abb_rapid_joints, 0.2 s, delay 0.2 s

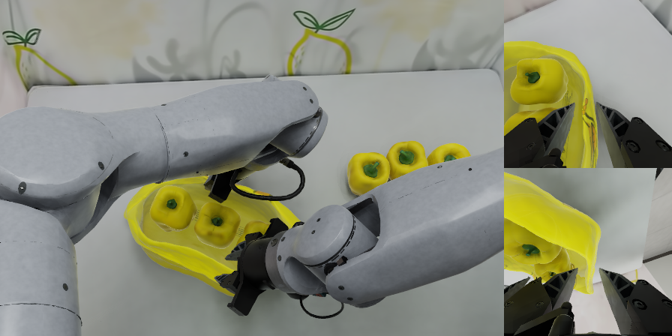R joints 2 -62 -39 -123 -76 -10 26, 267 82 112, 16 58 -80, -87 46 16, 33. L joints 11 -79 22 -71 -166 -43 84, 433 96 61, 6 44 -90, 92 -37 -12, 33. Camera 86 51 833, 43 -2 -90, -5 -100 0
T_ROB_R: MoveAbsJ [1.6,-62.1,-39.4,-122.5,-75.9,-9.6,25.7], vmax, fine, tool0;
T_ROB_R: g_MoveTo 32.6;
T_ROB_L: MoveAbsJ [11.4,-79.3,21.9,-70.7,-166.1,-43.0,84.4], vmax, fine, tool0;
T_ROB_L: g_MoveTo 33.0;

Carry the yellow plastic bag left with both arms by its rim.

T_ROB_R: MoveAbsJ [0.4,-63.4,-39.4,-120.9,-76.2,-9.2,25.6], vmax, fine, tool0;
T_ROB_R: g_MoveTo 3.5;
T_ROB_L: MoveAbsJ [13.6,-78.6,20.3,-69.7,-164.2,-42.1,84.5], vmax, fine, tool0;
T_ROB_L: g_MoveTo 2.2;
